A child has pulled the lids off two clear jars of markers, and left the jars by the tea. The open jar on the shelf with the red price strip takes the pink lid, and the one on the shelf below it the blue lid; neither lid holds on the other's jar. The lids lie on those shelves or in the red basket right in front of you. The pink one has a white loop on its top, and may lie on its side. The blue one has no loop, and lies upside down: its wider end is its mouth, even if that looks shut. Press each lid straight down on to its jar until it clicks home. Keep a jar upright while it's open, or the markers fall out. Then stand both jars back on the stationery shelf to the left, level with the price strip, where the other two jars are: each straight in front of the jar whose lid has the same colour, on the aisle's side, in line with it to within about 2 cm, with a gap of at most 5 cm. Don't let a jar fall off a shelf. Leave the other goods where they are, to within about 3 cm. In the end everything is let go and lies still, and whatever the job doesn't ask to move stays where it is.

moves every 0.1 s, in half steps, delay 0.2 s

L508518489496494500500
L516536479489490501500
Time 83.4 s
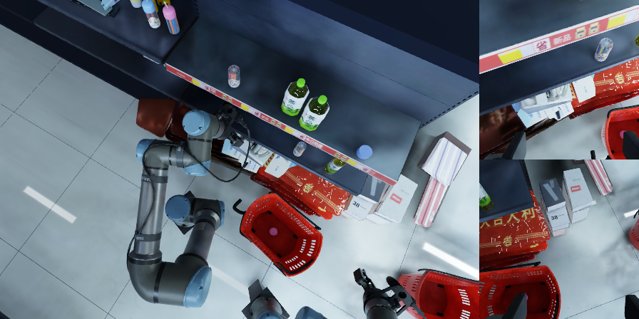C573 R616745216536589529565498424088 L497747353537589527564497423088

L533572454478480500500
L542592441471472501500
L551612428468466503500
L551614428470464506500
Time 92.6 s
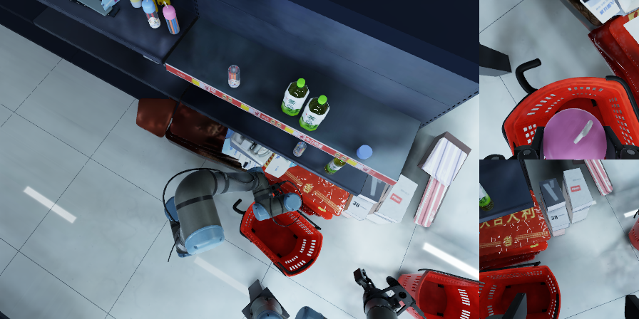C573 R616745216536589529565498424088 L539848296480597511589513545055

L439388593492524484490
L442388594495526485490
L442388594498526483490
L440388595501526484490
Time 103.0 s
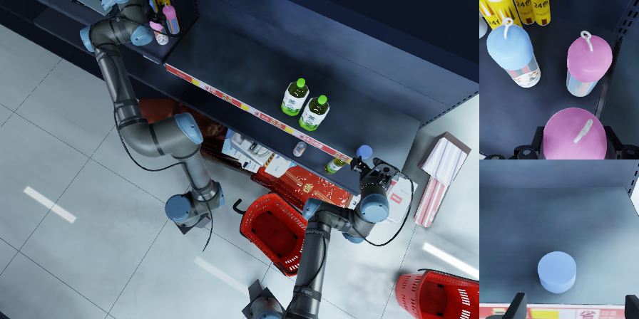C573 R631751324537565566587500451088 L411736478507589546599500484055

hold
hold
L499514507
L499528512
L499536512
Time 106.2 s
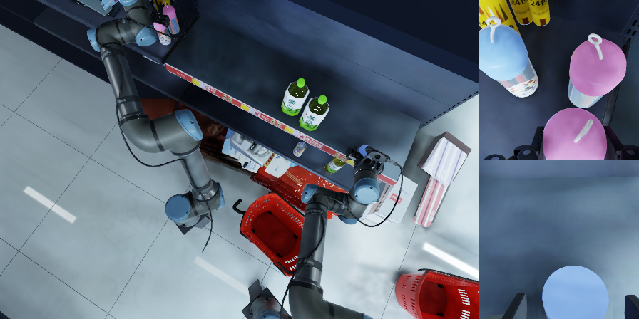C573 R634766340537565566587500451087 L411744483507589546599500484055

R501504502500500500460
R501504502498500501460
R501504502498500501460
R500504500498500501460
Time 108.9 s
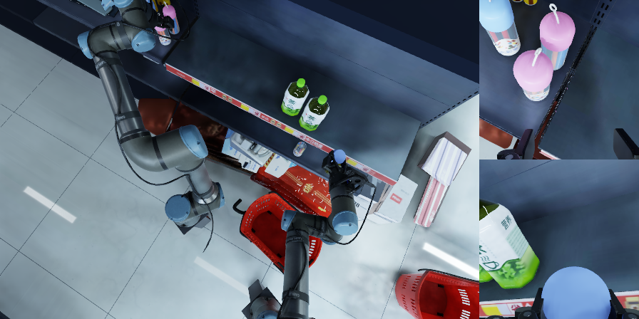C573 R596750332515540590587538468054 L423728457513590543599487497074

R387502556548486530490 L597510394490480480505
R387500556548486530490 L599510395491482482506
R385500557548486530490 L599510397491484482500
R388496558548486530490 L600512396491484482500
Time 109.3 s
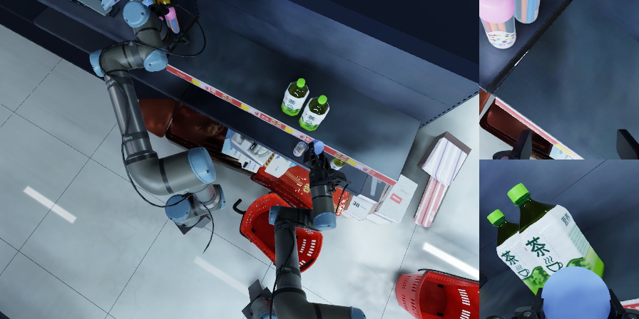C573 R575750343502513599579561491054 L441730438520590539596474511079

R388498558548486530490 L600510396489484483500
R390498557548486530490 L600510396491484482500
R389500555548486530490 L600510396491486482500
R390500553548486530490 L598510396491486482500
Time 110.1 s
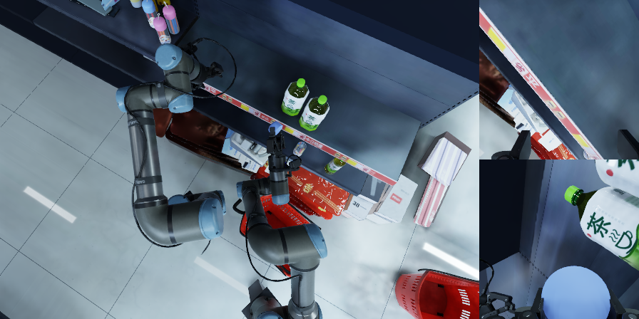C573 R536751363492452587549574545054 L477735400534588533583456533080

R442498527526492516490 L592508389493490472505
R469498513513496509490 L585508384491492464506
R487496504506498504490 L582506381491494460500
L576520397493498459500
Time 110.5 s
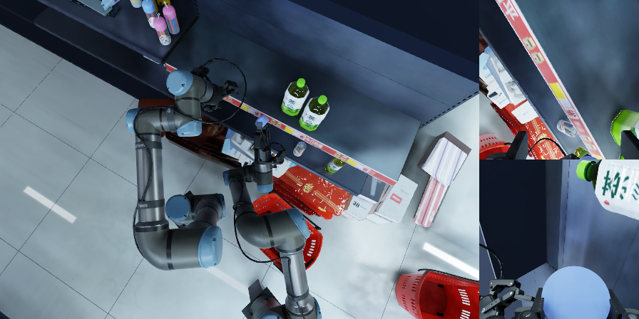C573 R523752370494437577538570561054 L494737381546583531572445541085

R499494498 L576532415494498461500
R499492498 L559540462496500475500
R499492498 L545536491499500489500
R499494498 L522520509
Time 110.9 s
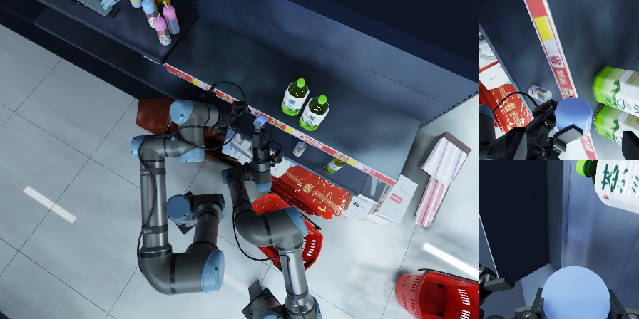C573 R523752370494436577538569561054 L508741363565571528556430545087

R499496498 L509510504
hold
hold
hold
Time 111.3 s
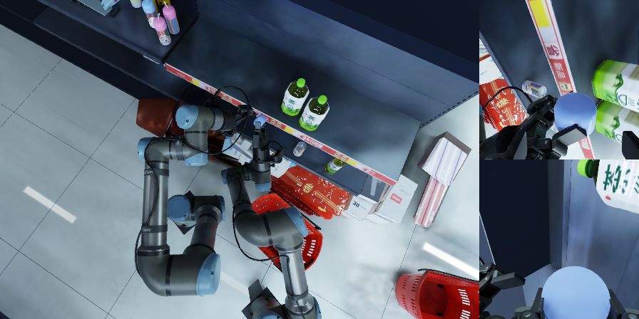C573 R523751370494436576538569561054 L513744363567569528554429545087

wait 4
L514512506500500500496
L531522513
L550542520497500499491
L556550523497500499495
L548550521
L539540516
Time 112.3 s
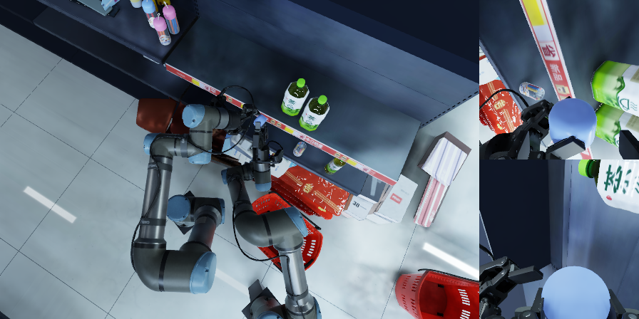C573 R523751370494435576538569562054 L518749366567569528554429545080

L521522507500500500460
L513512503500500500460
L502504499500500500460
L502502499500500500460
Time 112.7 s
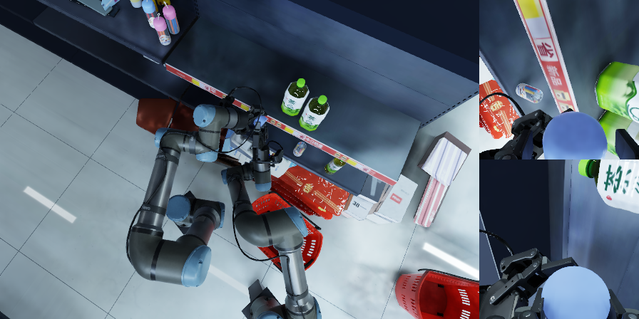C573 R523751370494435576538569562054 L525755369567569528554429545069

L499502498500500500460
L499502498500500500460
R497500499502500499520 L499502498500500500460
R499502498502500499520
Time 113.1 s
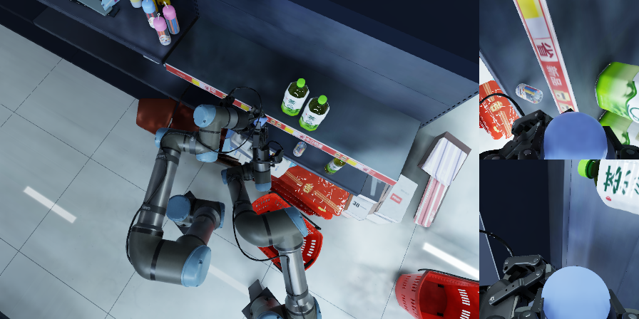C573 R523751370494436576538569561054 L525755369567569528554429545054

R498502496500500500520
R499508498498500501514
R502522481
R505532464
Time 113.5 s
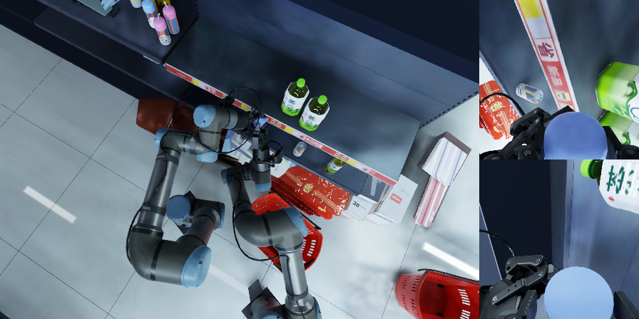C573 R522751369494435576538569562073 L525755369567569528554429545054

R513558436496500497500
R519566417493502495500
R549566402476506483500 L514520493508504507490
R576556402461512475500 L527540487518510513490
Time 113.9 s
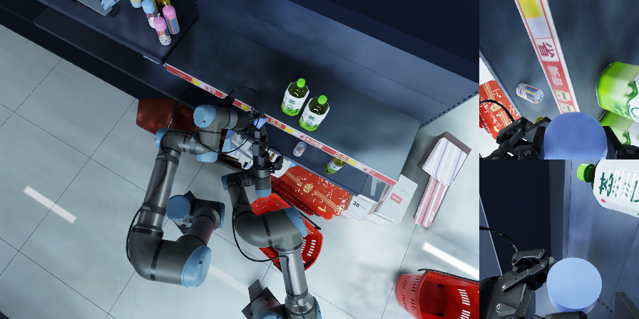C573 R524758362494436577538569561074 L525755369567569528554429545054

R599546399448516468500 L549572473531516522490
R602546400445518467500 L558588469540520527490
R605544401445518465505 L573604462548522534490
R605546401445516465505 L574610461551524535490
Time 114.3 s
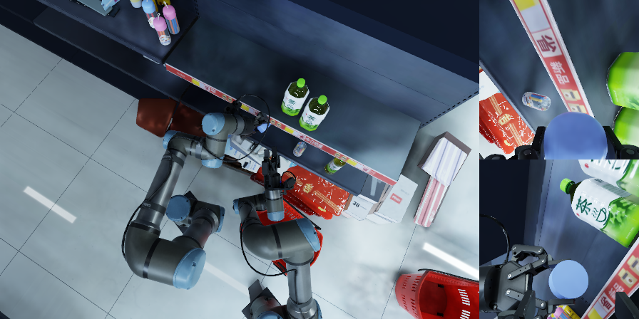C573 R537769343491458590553575540074 L530764366562571533564430532054

R605546401445516465506 L578614459552526537490
R606546398445516465500 L577616457552526537490
R606544398445518465500 L578614459553526539490
R605544396445518465500 L577616457553524539490
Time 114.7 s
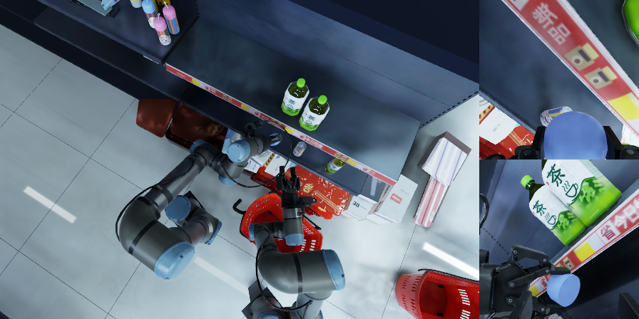C573 R555777325496494600572569507080 L544784359552571548581441500054

R605544396445518465500 L578614459552526537490
R607546396444516463500 L579616456552526537490
R607546396445516465506 L574606461548524534490
R606544394445516465506 L569598463546522533490
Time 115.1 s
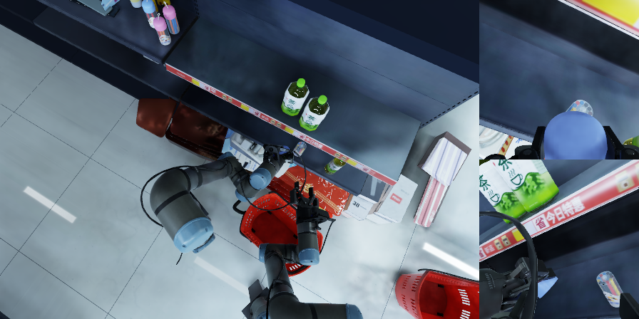C573 R574785306509529595584548477081 L558805351545564563590467470054

R599542402448516468507 L556576472536516527490
R591538410453514468500 L544564476529514522490
R575532427461512475500 L523532488516508510490
R563526437468510480500 L511514495506504504490
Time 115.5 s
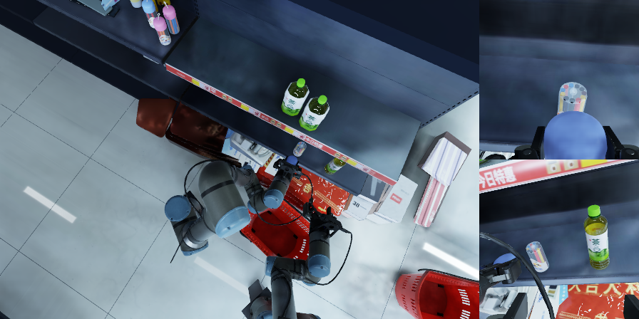C573 R593792288527555579589518457087 L569822345542554573588495453054

R534514465481506489500
R515506486493504495500
hold
hold
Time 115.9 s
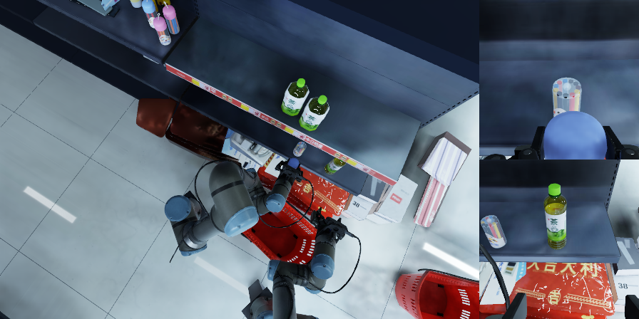C573 R602796278538564567587500451088 L571825344542552575587500451054

hold
hold
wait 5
L509500518
L519500538
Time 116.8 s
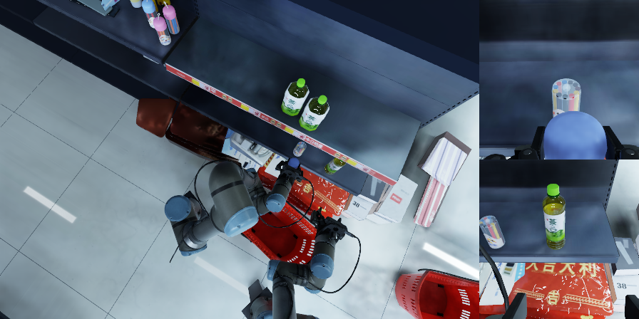C573 R602797278538564567587500450088 L572825344542552575587500451054

L537502575504500498490
L550506596
L558506612505500497490
L557508610
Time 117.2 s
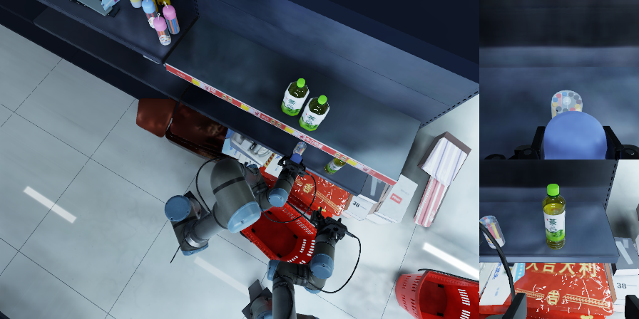C573 R602797278538564567587500450088 L576824352543550575587499451054

L543514586
L531516563
L513514527
L506510513
